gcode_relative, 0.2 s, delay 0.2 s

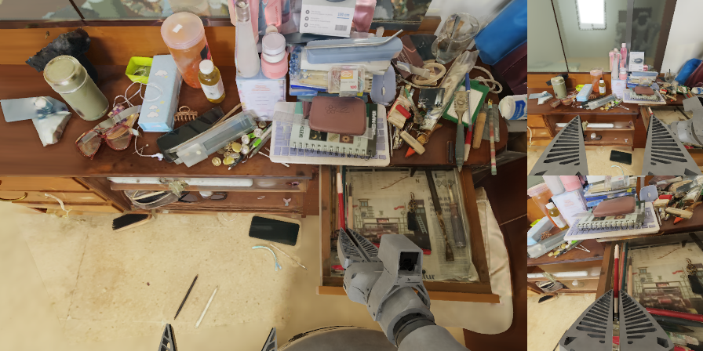R 520 66 49, 67 21 -71, 8 -97 -22, 7. L 338 266 269, 93 2 -37, 2 -100 1, 119. Camera 370 192 717, 38 7 -92, 5 -100 -5

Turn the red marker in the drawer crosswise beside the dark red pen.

T1 G91 G1 X-5.0 Y-4.3 Z10.9 A-0.1 B-0.6 C-0.2 S0.0
